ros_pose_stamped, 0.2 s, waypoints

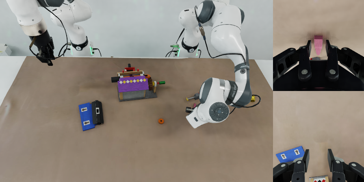R 442 -413 253, 0 -1 -100, -100 2 0, 39. L 583 324 17, -50 11 -86, -20 -98 -1, 36. Camera 1073 -34 853, -60 3 -80, 2 100 3
right_pose: {position: {x: 0.4424, y: -0.4133, z: 0.2528}, orientation: {x: 0.699, y: -0.715, z: 0.001, w: 0.003}}
right_gripper: {position: 0.0386}
left_pose: {position: {x: 0.5834, y: 0.3235, z: 0.0172}, orientation: {x: -0.959, y: 0.097, z: 0.263, w: 0.032}}
left_gripper: {position: 0.0360}

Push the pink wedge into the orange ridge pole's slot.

right_pose: {position: {x: 0.4424, y: -0.4132, z: 0.2528}, orientation: {x: 0.699, y: -0.715, z: 0.001, w: 0.003}}
right_gripper: {position: 0.0380}
left_pose: {position: {x: 0.5833, y: 0.3238, z: 0.0187}, orientation: {x: -0.960, y: 0.096, z: 0.263, w: 0.030}}
left_gripper: {position: 0.0321}
